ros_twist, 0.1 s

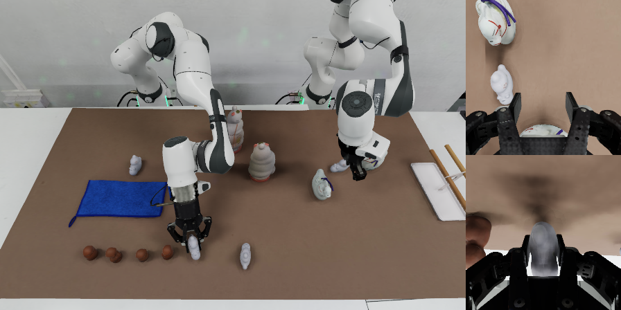R 775 -146 34, 65 12 -75, -17 98 0, 35. L 542 395 118, -4 35 -94, 100 10 0, 58. Camera 1036 -40 875, -59 2 -80, 1 100 2

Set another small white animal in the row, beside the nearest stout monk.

right_twist: {linear: {x: -0.003, y: -0.001, z: -0.038}, angular: {x: 0.00, y: 0.00, z: 0.00}}
right_gripper: {position: 0.000}
left_twist: {linear: {x: 0.000, y: 0.000, z: 0.000}, angular: {x: 0.00, y: 0.00, z: 0.00}}
left_gripper: {position: 0.058}
